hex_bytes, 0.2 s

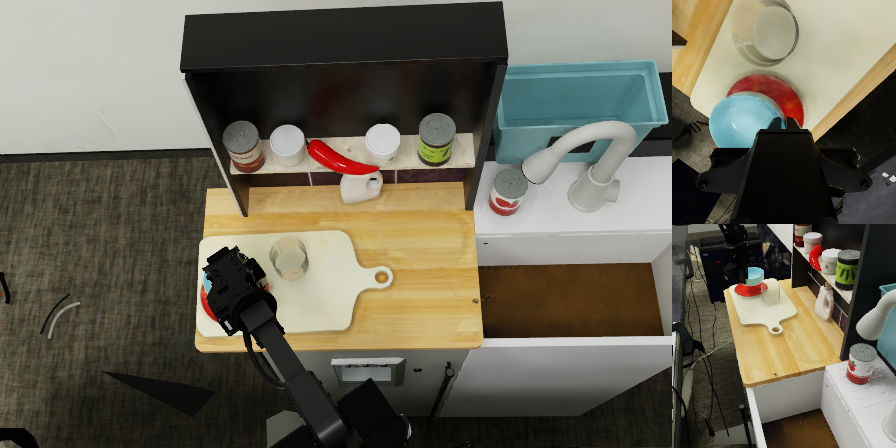R -180 876 266, -9 99 11, 60 15 -79, 4. Camera 937, -6 92 39, 100 7 0

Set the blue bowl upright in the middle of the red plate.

7FE80083B800800800FFF
